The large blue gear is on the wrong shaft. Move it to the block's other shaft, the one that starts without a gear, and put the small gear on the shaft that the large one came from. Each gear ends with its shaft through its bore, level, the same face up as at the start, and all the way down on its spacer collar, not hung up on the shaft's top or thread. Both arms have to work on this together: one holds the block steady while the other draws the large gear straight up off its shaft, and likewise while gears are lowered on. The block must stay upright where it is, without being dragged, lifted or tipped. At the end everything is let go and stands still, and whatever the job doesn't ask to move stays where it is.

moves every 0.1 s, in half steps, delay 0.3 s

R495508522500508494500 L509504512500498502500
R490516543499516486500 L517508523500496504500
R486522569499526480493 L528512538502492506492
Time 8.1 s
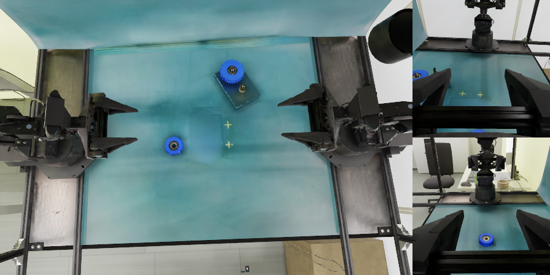C578 R544641290400498494494500600064 L461647288600505506506496400065

R482518577501528478493 L535508546504490504492
R485508561499522484495 L528500535504492502495
R485506559499520484494 L532500538504492502492
R482508565497522480494 L541504548502490504493
R485506559497520482500 L535500544502492502500
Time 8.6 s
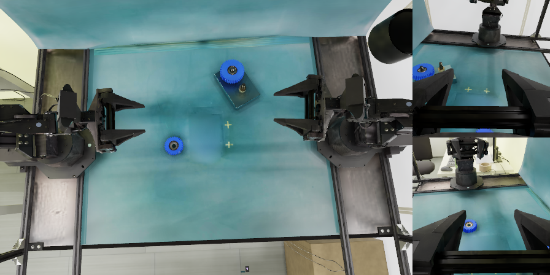C578 R542647302401513509510500600058 L466652295599510511512495401057

R485508561497520482494 L537502550500492504492
R484512567495520478494 L543506556500492504492
R485508559495516484500 L537504548502494504495
R487510559495516482493 L537502550502494504491
R484514565493518478494 L543506554502494504491
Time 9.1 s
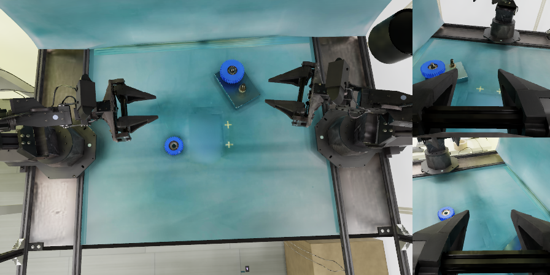C578 R538653316408532525526500596047 L474656305597516517518496402044

R487508555493514484500 L535500546502494502495
R487508555491516484494 L537504550500496504490
R485510555489516481494 L543506558500496504491
R489504547493514484500 L535500548502496502495
R491504547491518486494 L535502550502496502489
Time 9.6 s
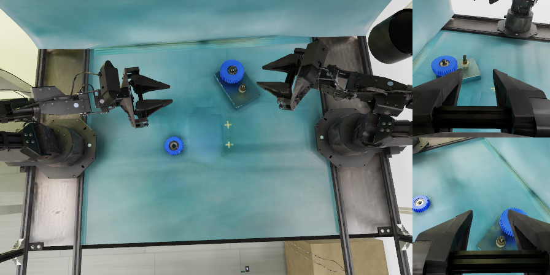C578 R536659327417546532536501593040 L481660314596521520522496402031

R489506547489522485494 L541506554500498504490
R490502541493516486500 L533502546500498504494
R490504541493516486500 L533504550502500504491
R490508545487522485500 L541508556502502506491
R492504536489518489500 L533504546
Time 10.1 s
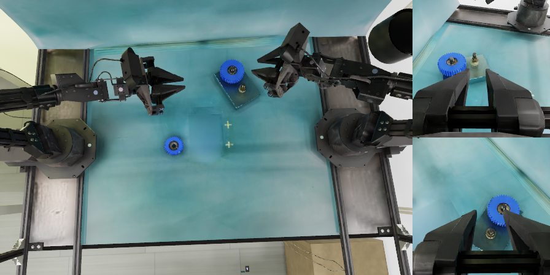C578 R535664336430561537549503587031 L488666325594528522524496403017

R492502538487516489500 L533504548502500506500
R490508541483520487500 L539510552502502508500
R492502535487516491500 L531504546504500506500
R492506531485516491500 L531510548502502508500
R492508535481518487500 L537516554501504510500
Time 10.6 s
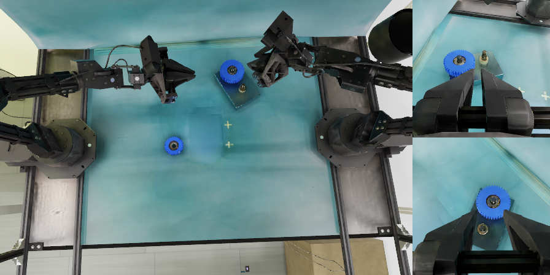C578 R533670343444574538561506579031 L496673334591535520522496403006

R494504528485516491500 L529508546502504508500
R493504526483516491500 L527514547505506510500
R492508529479518489500 L531522548505508514500
R493502524484514493500 L522508539505506510500
R497506522482516493500 L518514533506510508500
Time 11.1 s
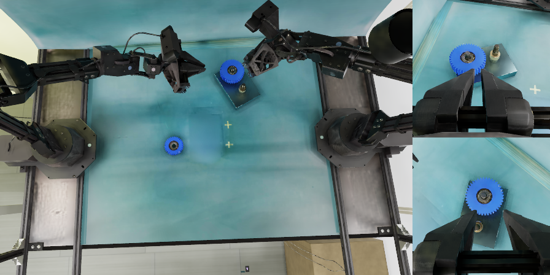C578 R532675349458584533571508570031 L502681342588544516519496402006

R493506520477516491500 L518522529504512508500
R495502516482512493500 L513514523504510506500
R497508514490512501500 L507506520506506500500
R495512512496514506500 L507502514506502496500
R495514510498514506500 L505502514504500496500
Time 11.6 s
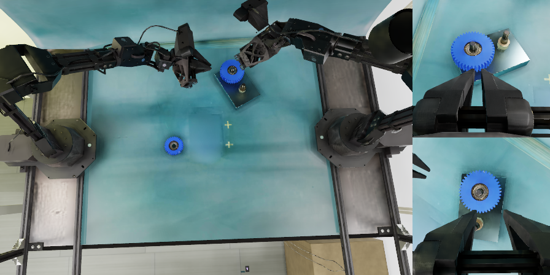C578 R532682352471593521579512560031 L506691347584554508512497401006

R498510508498510504500 L505494512
R500510506500506504500 L505486512504500494500
R502506506 L505482514506500494500
R504506504 L503482512506498494500
R502506504 L503482514506498494500
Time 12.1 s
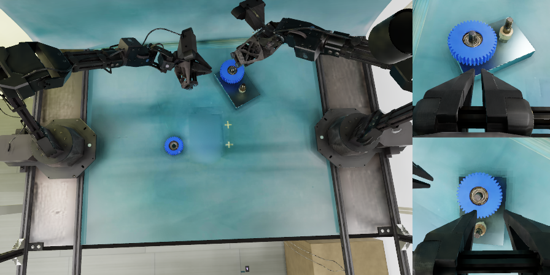C578 R531687353471593521584515553031 L506697347584555506509497400006

R504504504 L503484512504498496500
R502504504 L501486510
R502500504 L502482508504498496500
R502494504 L501478510504498496500
R502490504 L501476510504498496500
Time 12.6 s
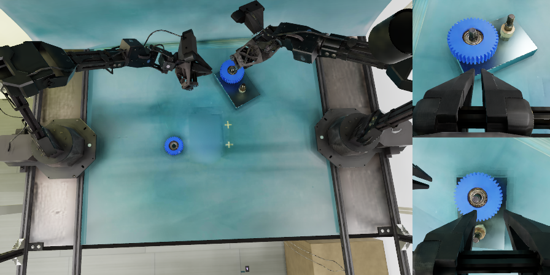C578 R531690353470593521584515553031 L507699348584554506509497400006

R502488504 L501476510504498496500
R502488504 L501476510504498496500
R502488502 L501476510504498496500
R502488502 L500478508
R500488502 L502478506
R500492502 L502482506
R498494500 L502486502
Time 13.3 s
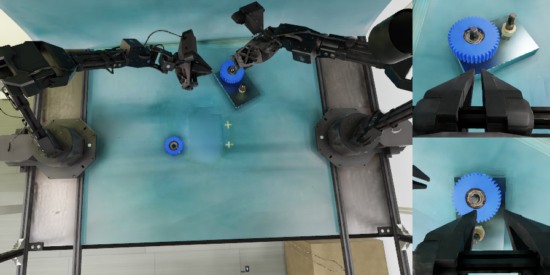C578 R531691354470593521584515552031 L507699348584554507510498400006

L502492502
L502494502
hold
hold
hold
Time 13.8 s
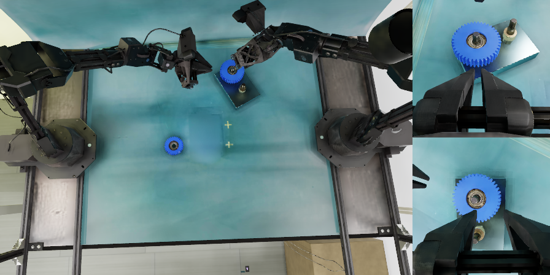C578 R531690354469593521584516552031 L507697349584553508510499401006

hold
R498506502 L510508501500502498500
R498514504 L518514503502502496500
R496528506 L522540505
R498538508 L520566503
R500546508 L520568499
R500548506498498498500 L520562499
R502540506 L520554495
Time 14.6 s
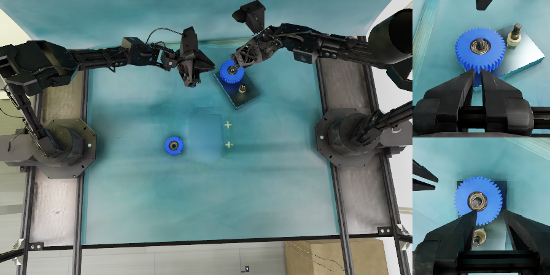C578 R530692355468592522584517552031 L510701352586551509510501400006

R502538504 L524548491
R504534504 L521542489
R504534502 L517538485
R506530502 L505536486
R506528500 L499534486496502504500
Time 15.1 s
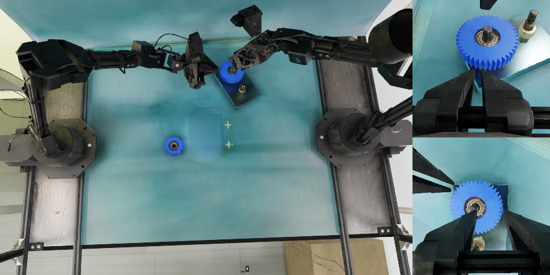C578 R529697356467592522583517553031 L513708353586551509511500401006

R506526500 L495534488496502504500
R506524500 L493534486496500504500
R504520500 L493530486
R506522500 L493534486494502504500
R506524502 L495540484494502504500
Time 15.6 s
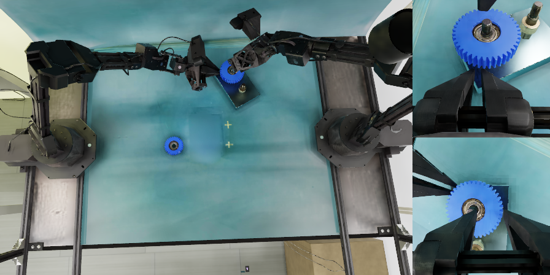C578 R529700356467592522583517553031 L514711353586551510511501401006

R506524502 L495536486496502504500
R506520500 L497528484
R506516500 L495524486
R506516500 L495524484
R504514500 L495526486496502504500
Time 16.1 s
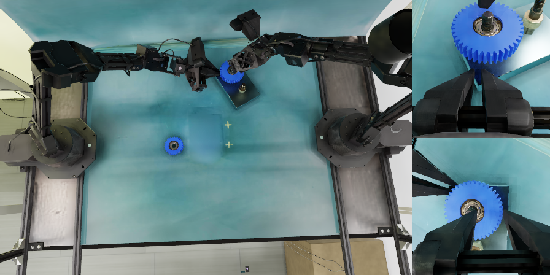C578 R529701356467592522583517553031 L514713353585551510511500401006

R506516500 L497522486496502504500
R506512500 L495522484496502504500
R504506500 L495522486
R502504500 L497520488
L497518490
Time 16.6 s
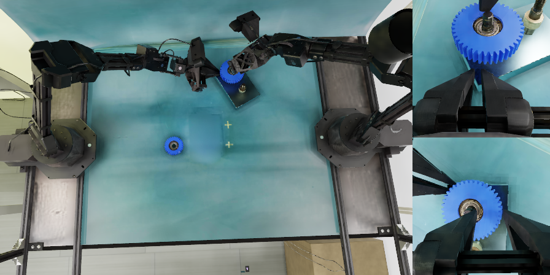C578 R530703356468592522583517553031 L514713353586551510511500401006

L497518488
L495520488
L495520486
L495522486496502504500
L495520488
L495520488
L495520490
L495520488
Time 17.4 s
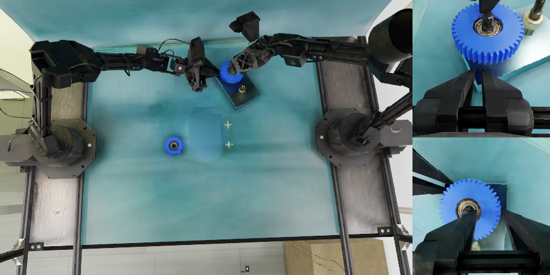C578 R530703356468592521583516553031 L514713353586550509511500401006

L497518488
L495518488
L495520490
L497518490
L495518490
L495520488
L495520486
R500502502 L495520488
R502506502500502498500 L495518490
R500508502 L495518488
R500510502 L497518488
R498508500 L495518490
R500508500 L495518490
R500506500 L495522488498502506500
R500504498 L497518488
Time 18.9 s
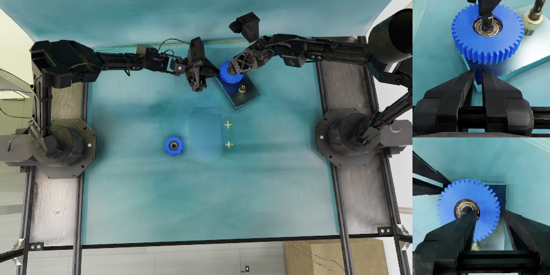C578 R530705356469593522584516552031 L514713353586550509511500401006

L497522486498502504500
L495520486
L495520488496502504500
L495520488498502506500
L497520486498502506500
L495520488498502506500
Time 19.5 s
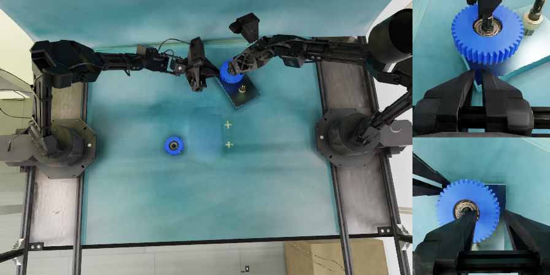C578 R530705356469593522584516552031 L514713353586550509511500401006

L495520488498502506500
L495520488498502506500
R500502500 L495520488
R500502500 L495520488
L495520488
L495520488
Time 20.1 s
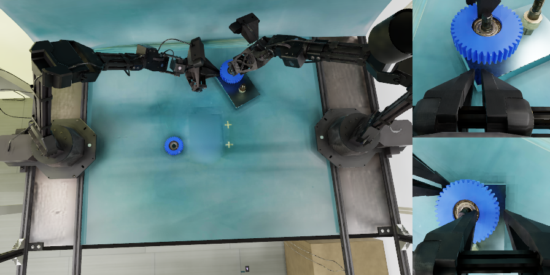C578 R530705356469593522584516552031 L514713353586550509510500401006

L495520488
L495520488
L495520488
L495520488
L495520488
L495520488
R500500502500500498469 L495520488
R498500500500500498469 L495520488
R502502502500500498478 L495522488496500506500
R500500502500500498478 L495520488
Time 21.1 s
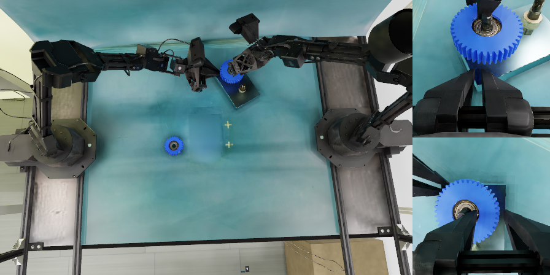C578 R530706356469592522584516552024 L514713353586550509510500401006

R500500502500500500478 L495520488
R498488504502500502490 L495520488
R496476504502500504490 L495522488
R496466504504500506490 L495520488
R498456504504500508490 L495520488
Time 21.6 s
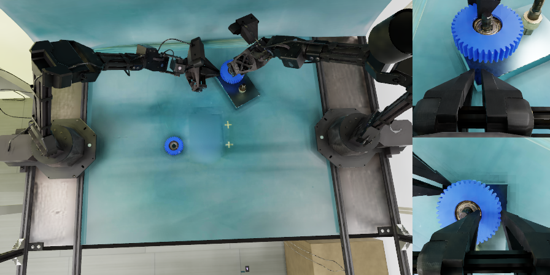C578 R530706356469593522584516552024 L514713353586550509511500401006

R498450504506500508490 L495520488
R500448504506500508490 L495520488
R498448502506500508490 L495520490
R496448502507500510490 L495520488
R498458502504500508490 L493520490
R500470500502500506490 L495520488
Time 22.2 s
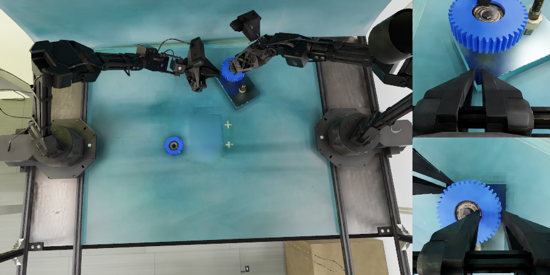C578 R531700356468592523584516553024 L514713353586550509511499401006

R498476502502500506490 L495522488
R498480502 L495520488
R496478504504500506490 L495520488
R496478504504500506490 L497518490
R496478504504500506490 L496518492
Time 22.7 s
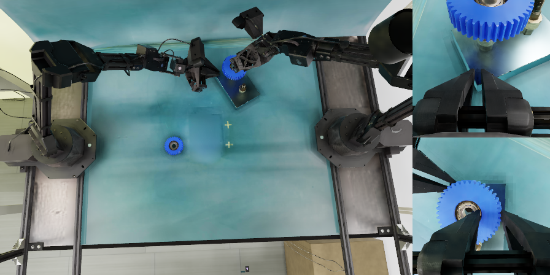C578 R531698356467592523583516553024 L514713353586550509511499401006

R496484502 L495522488
R498490500 L495520488
L495520488
L495522488
L495520488
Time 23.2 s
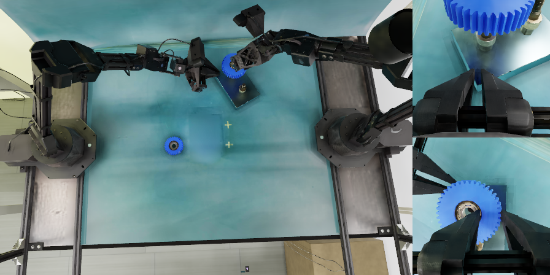C578 R530695356465590525583518553024 L514713353586550509511499401006

L497520488
R509500485 L495520488
R516500469498500500490 L497518490
R523500453 L495522490
R523500445498498498490 L495520488
R517500449 L495518488
R514504455 L495522488
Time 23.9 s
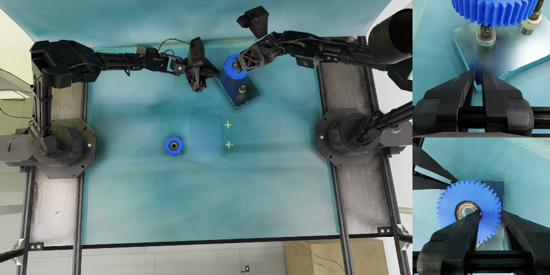C578 R534695353465590525584518552024 L514713353586550509511499401006

R512506463 L495520488
R510508469498498496490 L496518492
R509506473 L495520488
R507506476 L495520488
R505512480 L495520488
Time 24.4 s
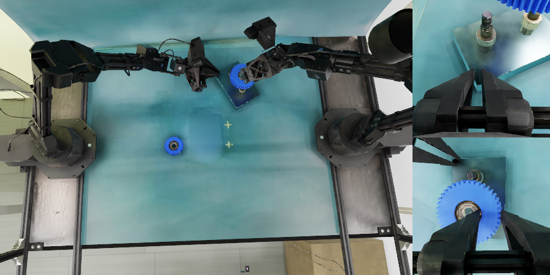C578 R538694345466591524584518552024 L514713353586550509511499401006

R505518484 L495522488
R505522486 L495520488
R503518488 L495520488
R499512490 L497518490
R495510490 L497518490
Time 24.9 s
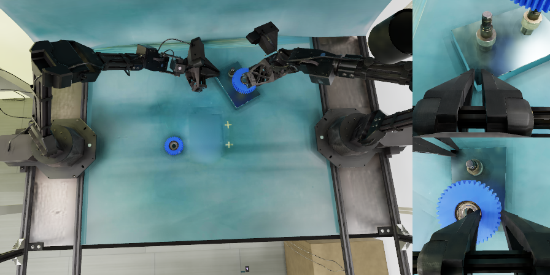C578 R539696342466591524584517552024 L514713353586550509511499401006

R495508490 L495520488
R498510492 L495522488
R498510492 L495520488
R500508494 L495520488
R500508496 L495520488
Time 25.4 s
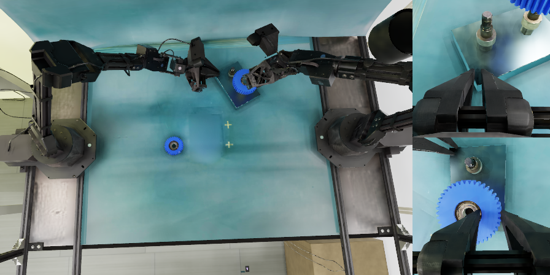C578 R539696342466591524584517552024 L514713353586550509511499401006

R500506498 L495520490
R502506498 L495520490
L495520488
L495520488
L493522490
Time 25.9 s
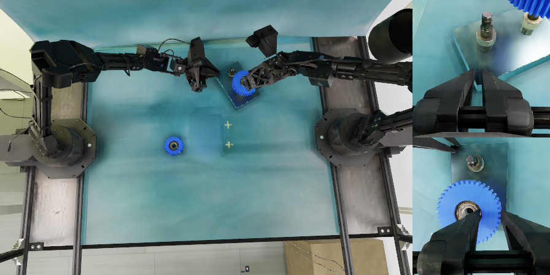C578 R539697341466591524583517553023 L514713353586550509511499401006

L495522488
L495520488
R498502500 L495522488
R498506502 L495520488
R498510502 L495520490
R498514502498500500490 L495522488
R498508500 L493522490
R498508502 L495522488
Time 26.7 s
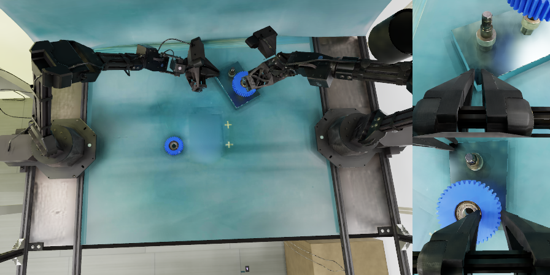C578 R539698341467591523583517552023 L514713353586550509511499401006

R498512502500500498490 L495520490
R500514504 L495520490
R500512504500500498490 L495520490
R496510500498500498490 L495520490
R496510496496500500490 L495520488
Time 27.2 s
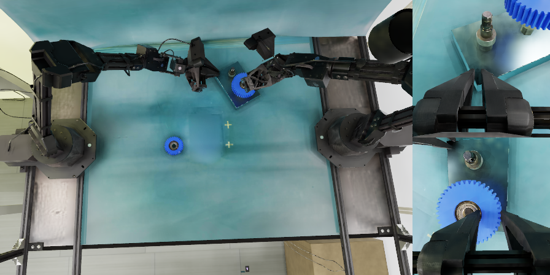C578 R539701341468592522584516552023 L514713353586550509511499401006

R496504502500500500490 L495520488
R501504510504500498490 L495520490
R498504504500500500490 L495520488
R494504496496498500490 L495522488
R496504500 L497518490
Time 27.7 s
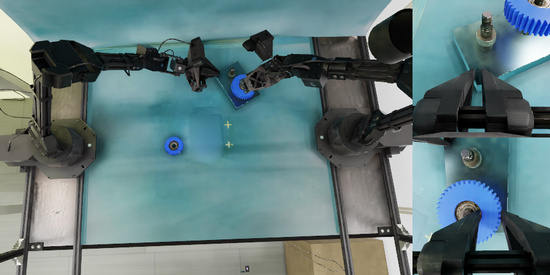C578 R539703341469593522584516552023 L514713353586550509511499401006

R500504504502500498490 L495522488
R498508504 L495518490
R498512502500498498490 L495520490
R498508502 L495520488
R498504502 L495520488
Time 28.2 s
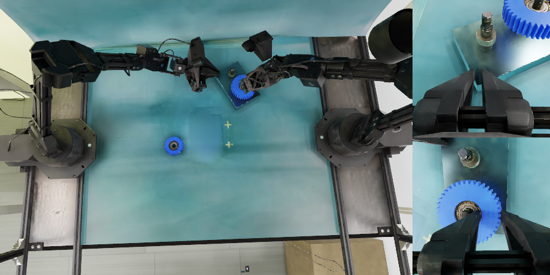C578 R539705341470593521585515551023 L514713353586550509511499401006

R500500500 L495520490
L495522488
L495520488
L495522490
R500500500500500500514 L495520490
L495522488
L495520488
R498498500500500500496 L497518488
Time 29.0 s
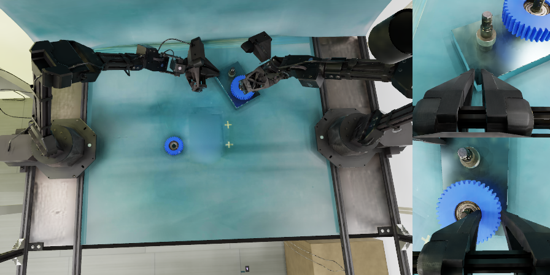C578 R539705341470593521584516552024 L514713353586550509511499401006

R496490500502500502495 L495520490
R496480500504500504500 L495520490
R494466500504500508500 L495520488
R494456500505500510500 L495520490
R498450502504500508500 L495520490
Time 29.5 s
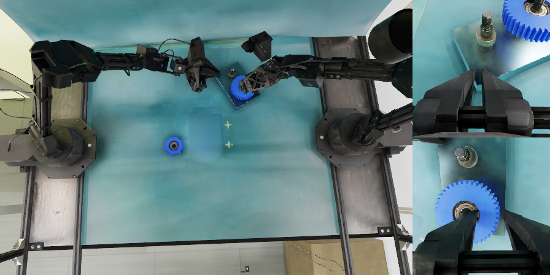C578 R539705341471593521585515551030 L514713353586550509511499401006

R498444502 L495520488
R484442493502494502500 L495520488
R465436484502490504500 L495522490
R444454467502482504500 L495520488
R432470458502478504500 L495520490
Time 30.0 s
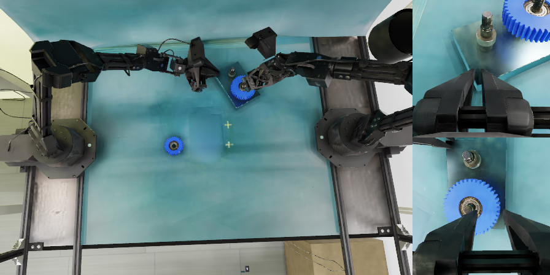C578 R539697341469592522584516552030 L514713353586550509511499401006

R434484460502480504500 L495520488
R432490458502480502500 L493520490
R429490456502478502500 L495520488
R432492458500478502500 L495520490
R429490456500478502500 L495520488
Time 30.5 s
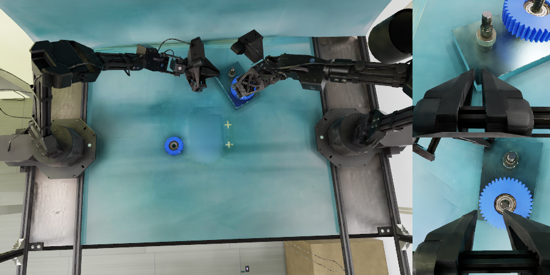C578 R528692332465592518576517563030 L514713353586550509511499401006

R429490456500480502500 L495520488
R429488456502478502500 L495520490
R429488454502478502495 L495520488
R427488454500478502495 L495520488
R429486456500478504500 L495520488
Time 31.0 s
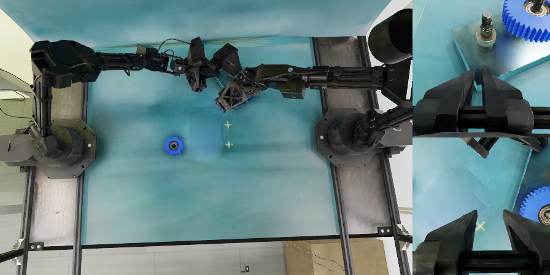C578 R513693321464592512565516575030 L514713353586550509511499401006

R429488454500478504500 L495520488
R427488452500478504500 L496518492
R429486454500480502500 L497518490
R429486452500478504500 L495520488
R427488454500478504500 L493520490
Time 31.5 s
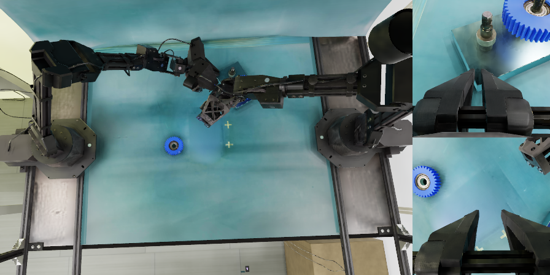C578 R499693311463593505551516584026 L514713353586550509511499401006

R429486454500478504500 L495520488
R433500454500478504500 L495518490
R433510456500476504500 L493520490
R444510463500480504500 L495522490
R457516474500490504500 L495522490
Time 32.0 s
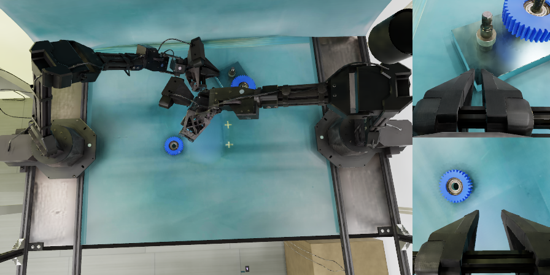C578 R486695300464593499537515592026 L514713353586550509511499401006

R467516484500496506500 L495520490
R473518489500498506500 L495520488
R478504493500498508500 L495522490
R482498497500500508500 L495520490
R484498499500500506500 L495520488
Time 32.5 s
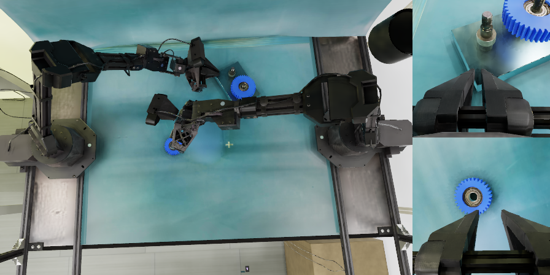C578 R479704295465594496529515595026 L514713353586550509511499401006

R488498497 L493520490
R488496499 L495520490
R488490499500500506500 L497518490
R488490501500500506500 L495520490
R490492499498500506500 L495522488
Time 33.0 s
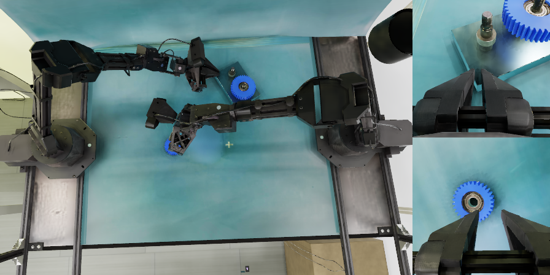C578 R477708294465594496528515595026 L514713353586550509511499401006

R490494501498500506500 L495520490
R494492500 L495520488
R496488502 L495520490
R496486502 L495522488
R496486502 L495522490
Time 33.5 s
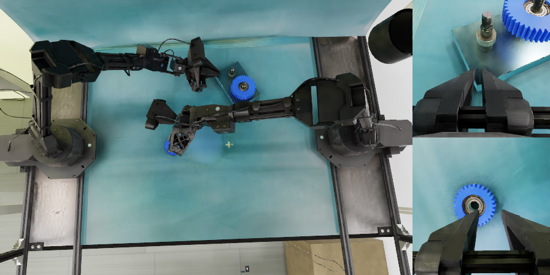C578 R476710294464593495528516595026 L514713353586550509511499401006

R498488502 L497518490
R498486500 L495520488
R496488502 L495520488
R496486502 L495522488
R498488502 L495522490
R496486502 L495522488
R498488502 L495520488
R498490502 L495520488
L495520488
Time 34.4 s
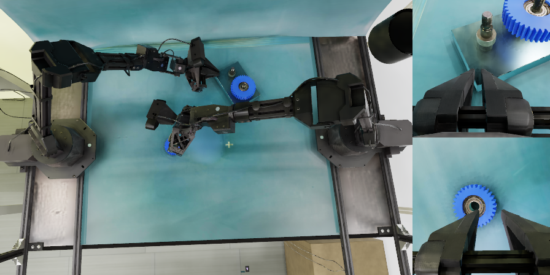C578 R476710294463593495528516595026 L514713353586550509511499401006

L493520490
L493520490
L495518488
L495522488
L497520490
L497518490
L495520488
L495518490
L495520490
L495522488
L495518488
R500510500 L495518488
R498514502 L495522488
R498514502 L497518490
R500520502 L497518490
R502528502 L493520490
